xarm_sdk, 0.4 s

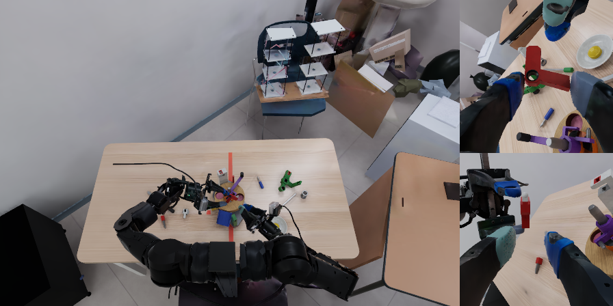R 227 -53 245, 71 71 1, 51 -49 -71, 27. L 259 9 252, -13 -96 -25, -64 27 -72, 36. Camera -131 -18 1224, 52 1 -86, -2 -100 -2
right.set_servo_cartesian([226.7, -53.3, 245.3, -88.8, -44.8, -45.9])
right.set_gripper_position(247)
left.set_servo_cartesian([258.6, 8.6, 252.3, -109.1, -40.8, -175.2])
left.set_gripper_position(326)

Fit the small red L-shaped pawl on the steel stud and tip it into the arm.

right.set_servo_cartesian([227.0, -54.9, 258.8, -85.3, -45.5, -49.2])
left.set_servo_cartesian([259.7, 9.2, 255.6, -106.7, -40.7, -179.4])
left.set_gripper_position(216)
